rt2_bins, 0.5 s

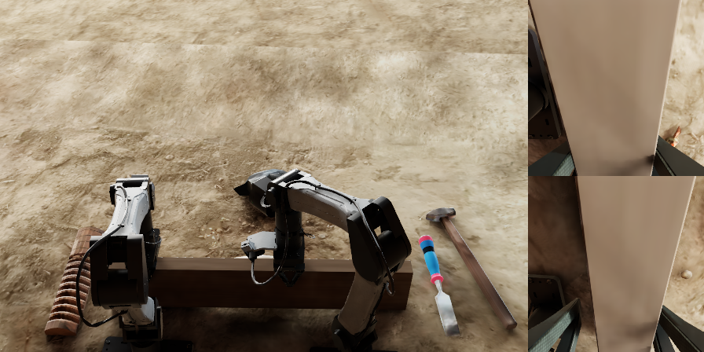R 153 -78 131, -6 -3 -100, 100 4 -6, 62. L 147 249 115, -2 1 -100, 100 4 -2, 40. Camera -841 -82 1266, 76 5 -65, 6 -100 0

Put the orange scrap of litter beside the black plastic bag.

0 148 142 167 128 126 129 94 128 128 128 127 128 128 255
